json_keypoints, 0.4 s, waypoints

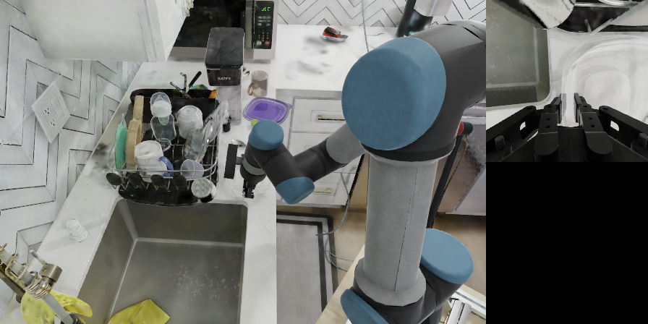R 495 5 44, 30 -10 -95, 58 -77 26, 12. Camera 48 516 814, 48 -53 -70, -74 -67 0
{"arm": {"points": [459.2, 16.9, 157.5, 485.3, 17.0, 39.3, 504.0, -8.0, 47.8]}}

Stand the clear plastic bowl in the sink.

{"arm": {"points": [442.4, 8.9, 179.9, 468.3, 9.1, 61.7, 486.9, -15.8, 70.1]}}
